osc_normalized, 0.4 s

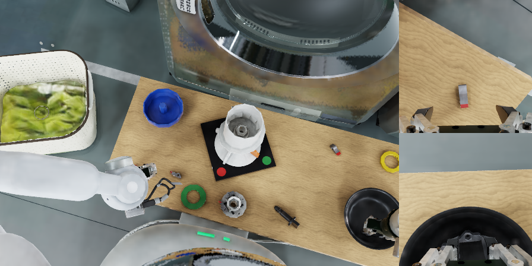R 319 -397 145, 0 0 -100, 2 100 0, 27. L 307 263 173, 30 17 -94, -49 87 0, 80. Camera 105 22 1264, 31 8 -95, 26 -97 0

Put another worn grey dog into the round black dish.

[0.007, -0.002, 0.000, -0.003, 0.004, 0.007, 0.22, 0.000, 0.000, 0.000, 0.000, 0.000, 0.000, -0.68]
